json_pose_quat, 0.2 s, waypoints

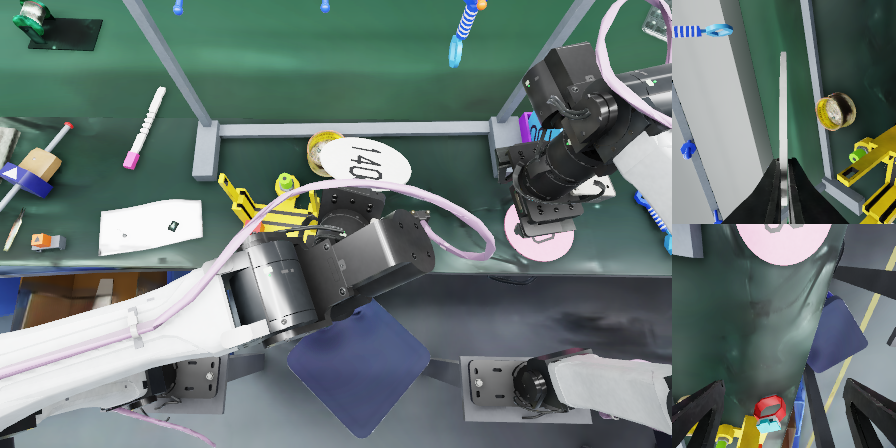R 255 -245 189, 0 1 -100, -98 -18 0, 75. L 249 -15 261, 82 -18 -54, -52 17 -84, 4. Camera 55 3 715, 30 2 -95, 2 -100 -2
{"right": {"position": [0.255, -0.245, 0.189], "rotation": [0.003, -0.768, 0.641, 0.003], "gripper": 0.075}, "left": {"position": [0.249, -0.015, 0.261], "rotation": [0.308, -0.532, 0.699, -0.365], "gripper": 0.004}}

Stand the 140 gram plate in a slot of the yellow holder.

{"right": {"position": [0.255, -0.244, 0.189], "rotation": [0.004, -0.769, 0.640, 0.002], "gripper": 0.076}, "left": {"position": [0.246, 0.054, 0.295], "rotation": [0.262, -0.548, 0.739, -0.291], "gripper": 0.000}}
